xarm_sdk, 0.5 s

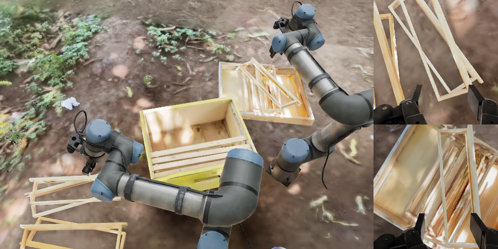R 362 -629 393, 28 -10 -95, -36 -93 -1, 56. L 548 431 337, 32 16 -94, 45 -89 0, 57. Camera -124 580 1349, 42 -44 -79, -73 -69 0
right.set_servo_cartesian([362.3, -628.7, 393.1, -179.7, -17.5, -20.9])
right.set_gripper_position(544)
left.set_servo_cartesian([547.7, 430.6, 337.1, 179.8, -20.7, 26.9])
left.set_gripper_position(551)

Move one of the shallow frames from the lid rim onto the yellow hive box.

right.set_servo_cartesian([370.5, -680.9, 328.6, -179.4, -12.2, -19.5])
right.set_gripper_position(546)
left.set_servo_cartesian([547.5, 430.7, 337.2, 179.7, -20.8, 26.9])
left.set_gripper_position(545)
